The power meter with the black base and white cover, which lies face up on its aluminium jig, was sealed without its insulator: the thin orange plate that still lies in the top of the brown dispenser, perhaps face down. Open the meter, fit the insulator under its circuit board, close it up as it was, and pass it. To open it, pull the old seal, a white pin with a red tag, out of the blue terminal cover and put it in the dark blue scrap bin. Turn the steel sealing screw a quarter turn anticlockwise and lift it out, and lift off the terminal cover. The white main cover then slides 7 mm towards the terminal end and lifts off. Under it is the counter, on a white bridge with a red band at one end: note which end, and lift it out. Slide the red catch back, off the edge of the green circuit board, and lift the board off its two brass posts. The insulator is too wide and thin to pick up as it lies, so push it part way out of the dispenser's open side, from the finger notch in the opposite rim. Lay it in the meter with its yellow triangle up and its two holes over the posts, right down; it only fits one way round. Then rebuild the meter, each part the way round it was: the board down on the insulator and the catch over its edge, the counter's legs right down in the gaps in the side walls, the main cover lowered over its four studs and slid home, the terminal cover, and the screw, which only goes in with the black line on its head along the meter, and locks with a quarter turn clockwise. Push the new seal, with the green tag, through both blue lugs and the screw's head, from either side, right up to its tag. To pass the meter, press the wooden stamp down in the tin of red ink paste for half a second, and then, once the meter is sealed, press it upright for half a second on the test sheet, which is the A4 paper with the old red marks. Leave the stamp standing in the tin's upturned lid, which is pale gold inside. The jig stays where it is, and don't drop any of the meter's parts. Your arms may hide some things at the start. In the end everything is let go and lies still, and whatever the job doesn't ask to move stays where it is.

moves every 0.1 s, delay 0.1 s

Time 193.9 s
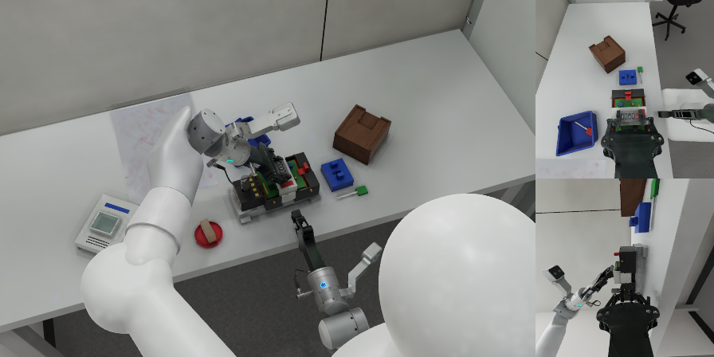C557 R520765395468500595499600500011e614751304 L513753414562575523535500406042e460688324

L500500500500500500513
hold
hold
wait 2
L501493499
L501484499
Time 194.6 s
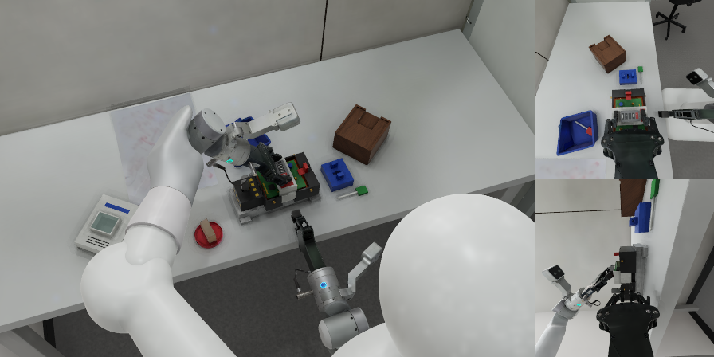C557 R520765395468500595499600500011e614751304 L513753414561576522535500406055e458687323

L485477498500494500500
L470476495500488500500
L461485492501488501505
L463492491501491500505
L463497491500491500500
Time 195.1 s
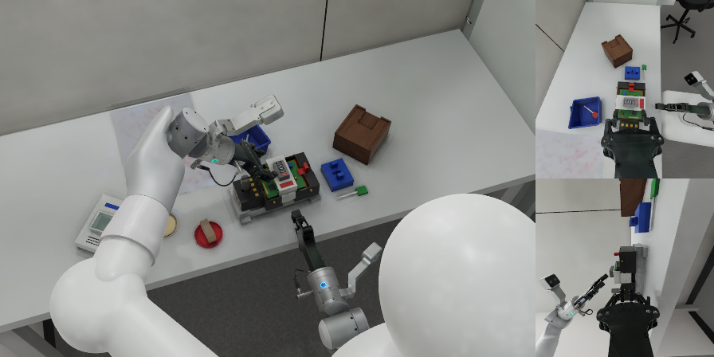C557 R520765395468500595499600500011e614751304 L501745411558576531548500412058e450684315

L475498494500494500500
L476499494500494500500
L471500493500493500500
L461502491500491500500
L475502493500494500500
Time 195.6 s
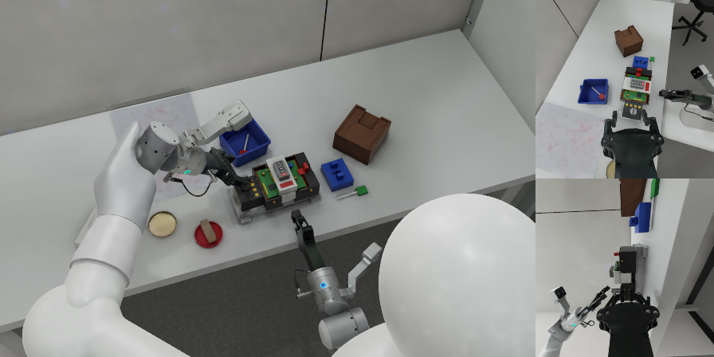C557 R520765395468500595499600500011e614751304 L486745407553576538558500419059e443684306

L475503493500494500505
L471504492500492500505
L461505490500490500500
L476503493500494500500
L476504494500494500500e494507487
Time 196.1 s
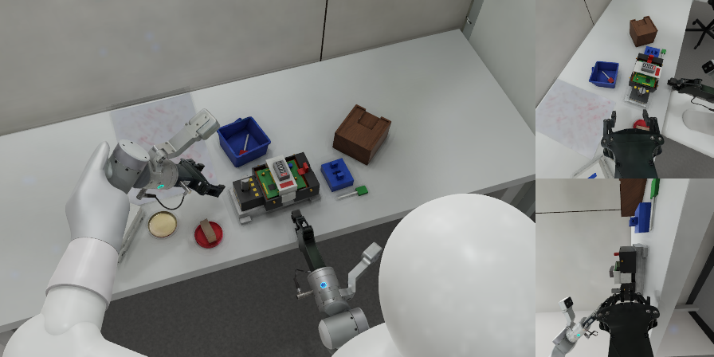C557 R520765395468500595499600500011e614751304 L472747404548576544568500427063e439684297

L471505492500493500500e494508484
L462507489500491499500
L475504493500494500500
L475504494500494500500
L470505493500492500500
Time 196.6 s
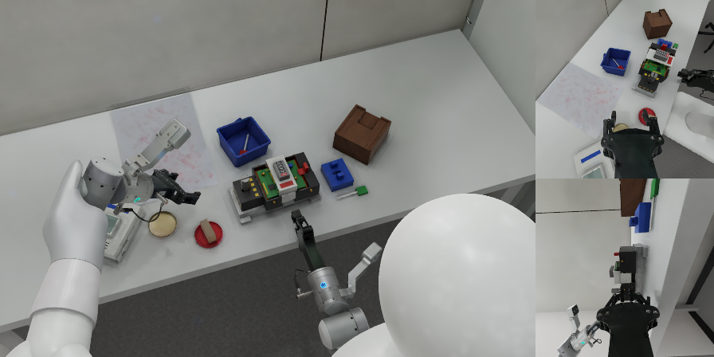C557 R520765395468500595499600500011e614751304 L460749400543576549575500434063e436686291

L461507490500490500500
L475504493500494500500
L475505494500494500500
L470506493500492500500
L461508490500490500500
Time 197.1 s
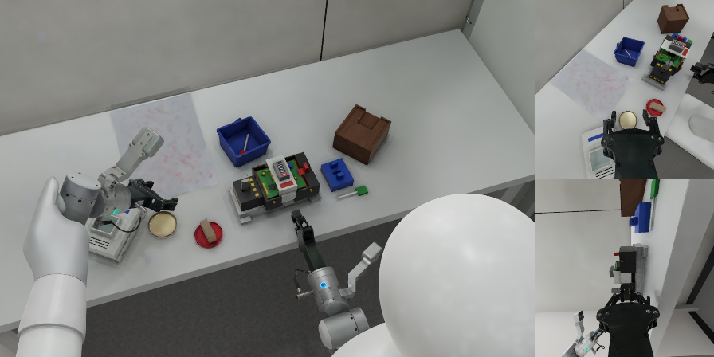C557 R520765395468500595499600500011e614751304 L445752396536576554583500445063e435687286

L475505493500494500500
L475505493500494500500
L470507492500492500500
L463509490500491500500
L475506493500494500500
